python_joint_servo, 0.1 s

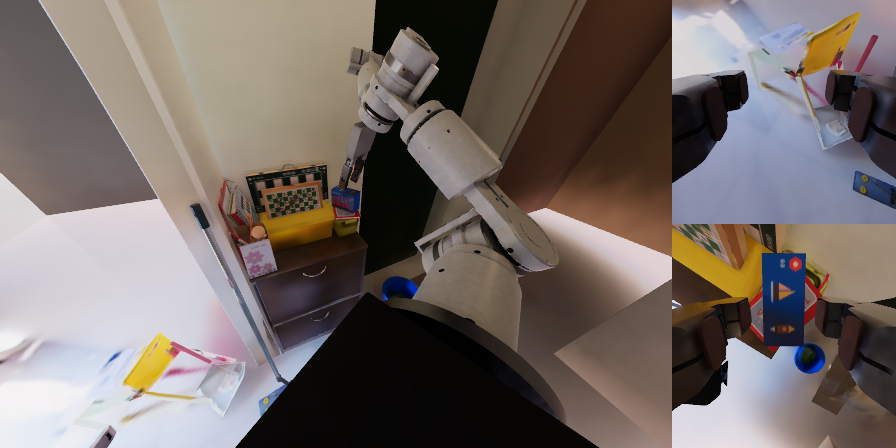R joints 32 78 1 35 -102 -102 127, 565 -741 295, 28 2 -96, 7 -100 0, 87. L joints -80 -89 106 -99 19 44 -27, 667 430 -233, 74 0 -67, 2 -100 2, 102. Torso joints 217. Base. Head -50 36. Camera 33 -46 670, 54 -61 -58, -75 -66 -1
right.servo_j([0.567, 1.366, 0.013, 0.608, -1.772, -1.772, 2.212])
right.gripper.move(0.087)
left.servo_j([-1.391, -1.557, 1.853, -1.734, 0.330, 0.766, -0.466])
left.gripper.move(0.102)
torso.move(0.217)
base.move(0.000, 0.000, 0.000)
head.move(-0.872, 0.628)

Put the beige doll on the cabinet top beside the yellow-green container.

right.servo_j([0.570, 1.370, 0.019, 0.631, -1.772, -1.765, 2.195])
base.move(0.000, 0.000, 0.001)
